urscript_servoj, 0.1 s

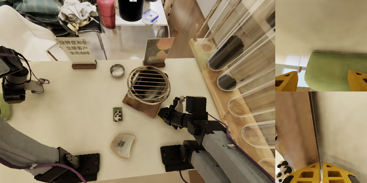R joints -5 52 10 -21 -35 42, 179 -148 20, 41 55 -73, -46 -56 -68, 0. L joints 28 118 78 -36 -41 102, 314 524 49, -16 66 -73, -94 -33 -10, 56. Camera 62 -1 563, 41 -9 -91, -9 -99 6
servoj([-0.0836, 0.9043, 0.1664, -0.3713, -0.6187, 0.7393]) # right
rq_move(255) # right
servoj([0.4970, 2.0557, 1.3570, -0.6325, -0.7182, 1.7839]) # left
rq_move(100) # left

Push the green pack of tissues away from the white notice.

servoj([-0.0798, 0.8952, 0.1687, -0.3674, -0.6210, 0.7426]) # right
servoj([0.4973, 2.0511, 1.3557, -0.6251, -0.7195, 1.7854]) # left
rq_move(101) # left
